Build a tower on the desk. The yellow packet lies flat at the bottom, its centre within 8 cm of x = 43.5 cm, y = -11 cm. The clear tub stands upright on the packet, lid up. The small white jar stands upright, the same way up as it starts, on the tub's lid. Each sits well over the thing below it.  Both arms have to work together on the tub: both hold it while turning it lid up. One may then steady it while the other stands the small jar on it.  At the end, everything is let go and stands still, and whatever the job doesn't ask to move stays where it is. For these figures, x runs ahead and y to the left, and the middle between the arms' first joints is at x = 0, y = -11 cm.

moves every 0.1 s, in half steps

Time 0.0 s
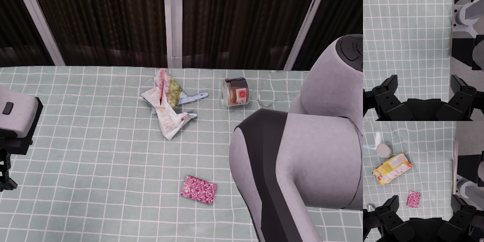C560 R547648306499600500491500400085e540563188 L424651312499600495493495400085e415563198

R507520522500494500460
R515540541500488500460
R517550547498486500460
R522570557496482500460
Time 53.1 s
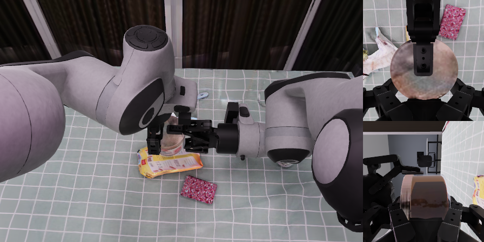C560 R493683345400500505500600501059e563580281 L487684345499600499495499400076e436560258

R498500496 L500496496
R500500496 L500496496
R500502496 L500498496
hold
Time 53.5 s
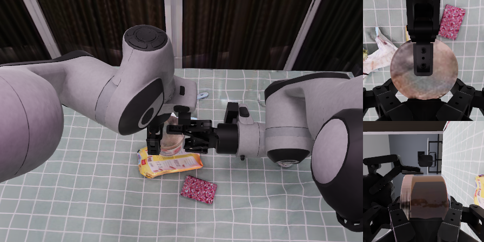C560 R493683345400500505500600501059e563580281 L487683345499600499495499400076e436560257

hold
hold
hold
R502504500
hold
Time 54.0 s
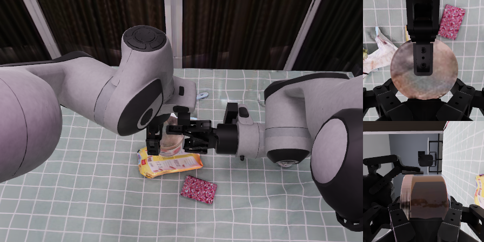C560 R493683345400499504499600501059e562580281 L487683345500600500495500400076e435560257

hold
hold
hold
hold
hold
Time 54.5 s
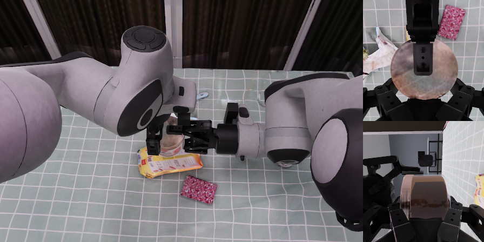C560 R493683345400499504499600500059e563580281 L487683345500600500495500400076e435560257

R500502500500500498527
R500502500500500498527
R500502500500500498527
R500502500500500498522
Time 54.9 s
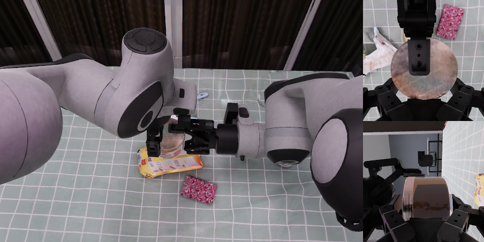C560 R493683345400499504499600499081e563580281 L487684344499600499495499400076e435560257

R500502500500500498509 L502494506
L503492512
L503492512
L501492510
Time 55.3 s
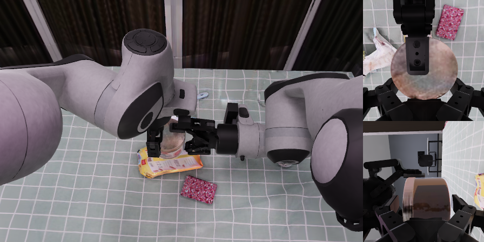C560 R493683345400500505500600499085e563580281 L487684344500600500495500400076e435560257

L501494508
L499496508
L498498504
hold
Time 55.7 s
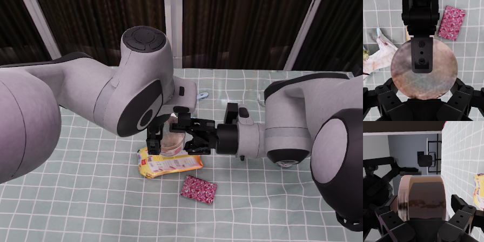C560 R493683345400500505500600499085e563580281 L487683345500600501495501400076e435560257

R530498498
R560498496
R588500494502500498500
R608498491502498494500
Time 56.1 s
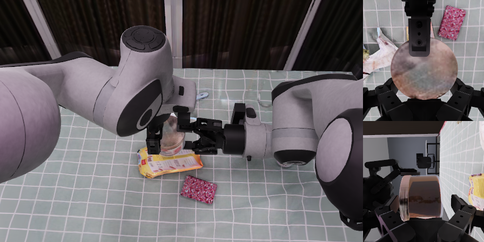C560 R499684346400502507502600499085e564580280 L487683345500600501495501400076e435560257

R601496488502496494500
R593496488499494480500
R581500487498492466500
R575502487497492454500 L502516500
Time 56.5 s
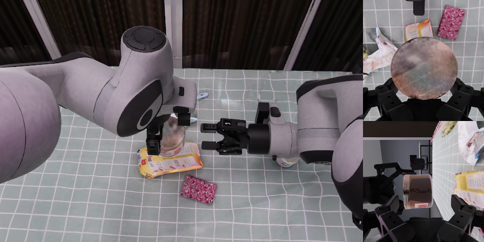C560 R514686346401511508511599499085e567578277 L487683345500600500495500400076e435560257

R575502489497492446500 L500528502
R575504487496494444500 L500548502
R575506483496494442500 L500566504
R575512477494494444500 L500582506
